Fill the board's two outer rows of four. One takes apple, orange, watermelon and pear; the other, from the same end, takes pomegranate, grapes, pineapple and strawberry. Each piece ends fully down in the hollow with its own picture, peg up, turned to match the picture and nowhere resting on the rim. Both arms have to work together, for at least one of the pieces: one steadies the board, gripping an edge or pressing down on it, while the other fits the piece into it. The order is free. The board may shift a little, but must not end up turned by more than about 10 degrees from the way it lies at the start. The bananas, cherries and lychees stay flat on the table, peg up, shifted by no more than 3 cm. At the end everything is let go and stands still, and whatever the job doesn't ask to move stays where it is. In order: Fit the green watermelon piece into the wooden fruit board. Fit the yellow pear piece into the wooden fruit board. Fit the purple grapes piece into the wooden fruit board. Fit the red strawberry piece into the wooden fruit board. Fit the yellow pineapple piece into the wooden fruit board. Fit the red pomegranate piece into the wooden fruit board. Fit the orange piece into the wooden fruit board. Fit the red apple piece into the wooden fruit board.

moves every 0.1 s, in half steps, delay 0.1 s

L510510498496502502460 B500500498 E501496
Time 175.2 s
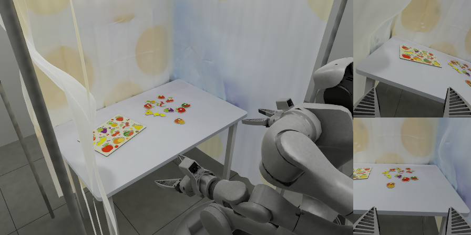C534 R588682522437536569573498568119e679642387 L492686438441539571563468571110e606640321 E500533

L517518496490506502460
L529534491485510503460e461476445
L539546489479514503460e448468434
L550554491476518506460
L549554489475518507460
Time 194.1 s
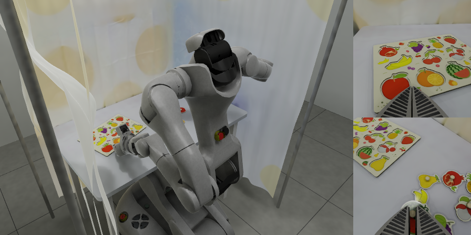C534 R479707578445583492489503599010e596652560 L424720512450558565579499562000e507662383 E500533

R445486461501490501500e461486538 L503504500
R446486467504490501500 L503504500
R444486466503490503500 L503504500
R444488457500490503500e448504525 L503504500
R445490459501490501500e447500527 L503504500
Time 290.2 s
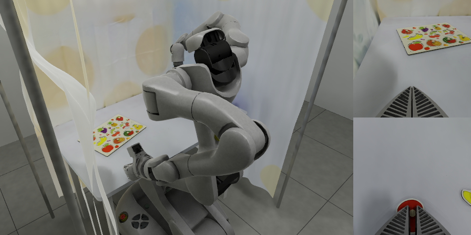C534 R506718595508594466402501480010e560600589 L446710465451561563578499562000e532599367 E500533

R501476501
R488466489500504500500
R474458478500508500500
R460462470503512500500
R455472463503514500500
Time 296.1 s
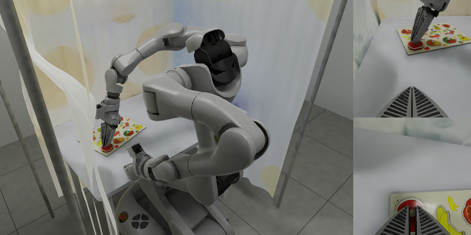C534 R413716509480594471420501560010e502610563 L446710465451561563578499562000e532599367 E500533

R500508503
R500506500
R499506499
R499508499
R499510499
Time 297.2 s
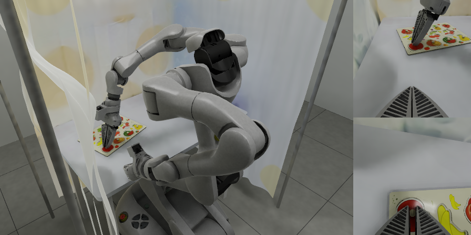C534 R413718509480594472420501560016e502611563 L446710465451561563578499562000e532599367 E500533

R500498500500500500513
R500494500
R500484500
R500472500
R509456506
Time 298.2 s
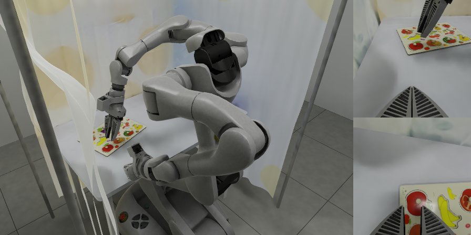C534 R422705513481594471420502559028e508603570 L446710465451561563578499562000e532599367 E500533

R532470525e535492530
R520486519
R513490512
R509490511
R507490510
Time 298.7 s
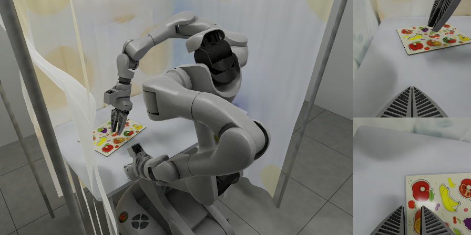C534 R427701516480594471420502560028e514600575 L446710465451561563578499562000e532599367 E500533

R509490508
R509490508
R506492506
R501494504
R500496503
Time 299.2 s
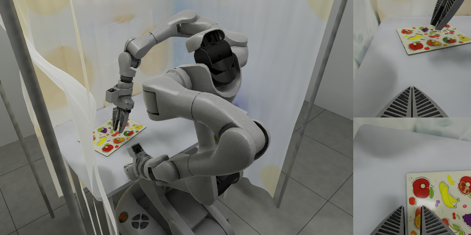C534 R429700517480594471420501560028e515599576 L446710465451561563578499562000e532599367 E500533

R501496501
R501496501
R501496501
hold
hold
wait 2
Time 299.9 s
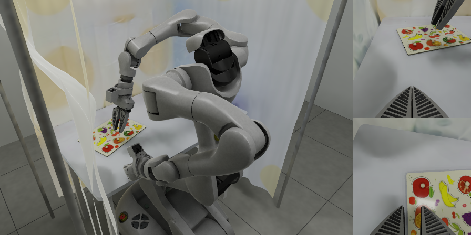C534 R429700518480594472420501560028e515599576 L446710465451561563578499562000e532599367 E500533

hold
hold
hold
hold
hold
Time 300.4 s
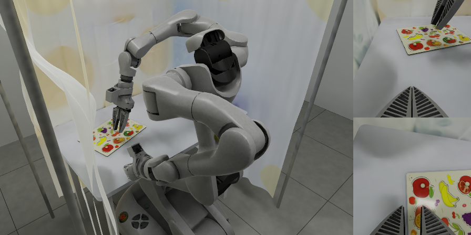C534 R429699518480594472420501560028e515599576 L446710465451561563578499562000e532599367 E500533

hold
hold
hold
hold
hold
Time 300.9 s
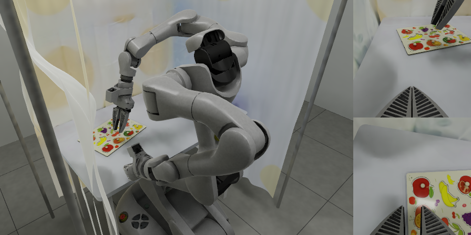C534 R429699518480594472420501560028e515599576 L446710465451561563578499562000e532599367 E500533

done
